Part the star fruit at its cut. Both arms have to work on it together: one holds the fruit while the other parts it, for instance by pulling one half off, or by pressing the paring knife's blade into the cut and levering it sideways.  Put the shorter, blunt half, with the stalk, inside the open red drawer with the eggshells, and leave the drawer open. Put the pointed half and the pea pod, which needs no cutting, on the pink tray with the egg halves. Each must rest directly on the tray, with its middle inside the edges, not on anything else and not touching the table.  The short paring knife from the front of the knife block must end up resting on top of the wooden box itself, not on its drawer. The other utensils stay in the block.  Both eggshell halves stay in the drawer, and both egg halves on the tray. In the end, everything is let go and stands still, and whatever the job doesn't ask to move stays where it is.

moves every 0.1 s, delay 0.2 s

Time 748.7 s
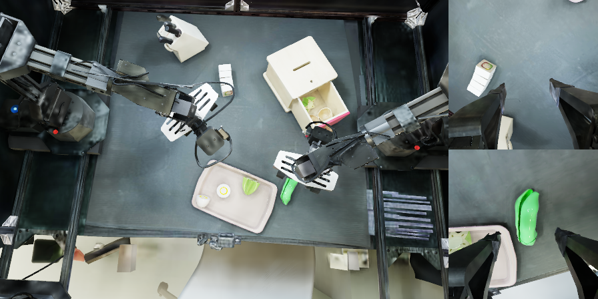C575 R544713284500600501591500458054 L482691325526595519432532433048

R503499497 L476500528494479495495
R503499497 L476500527494479495500
R503499497 L476501527494479496500
R503499497 L477501527494480496500
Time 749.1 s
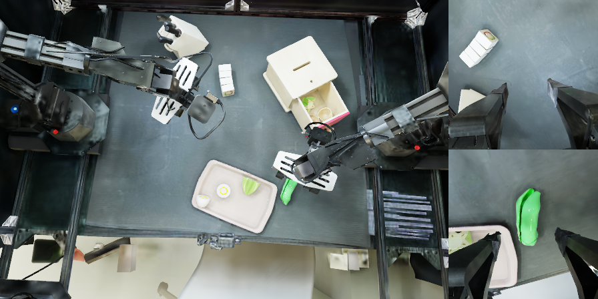C575 R544714284500600501591500458054 L474688336530594519455531416044

R503499497 L477501527494480496500
R503499497 L477501528493479496500
R503499497 L478501527493479496500
R503499497 L478502527493479496500
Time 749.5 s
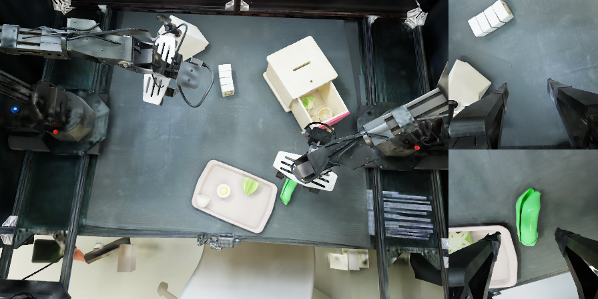C575 R544714284500600501591500458054 L467684346533592519481526405044

R502499498 L478502527493479496500
R501498499 L478502527493479496495
R501498499 L478502527493479496495
L478502527493479496500
